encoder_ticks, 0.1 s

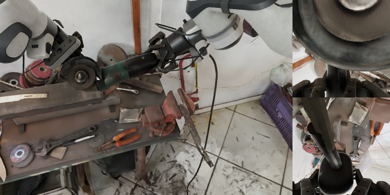R joints -2 7 14 -118 61 125 51, 578 -67 313, 8 76 -65, -96 -12 -26, 70. L joints 60 65 -95 -105 64 117 107, 668 181 307, 27 -31 -91, -39 83 -40, 34. Camera -5 65 926, 58 -13 -81, -21 -98 0
2027,2126,2208,706,2737,3466,2630,70,2729,2788,969,853,2775,3378,3271,34

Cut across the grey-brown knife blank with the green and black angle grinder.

2064,2199,2212,797,2659,3490,2759,31,2685,2807,978,981,2703,3307,3406,0
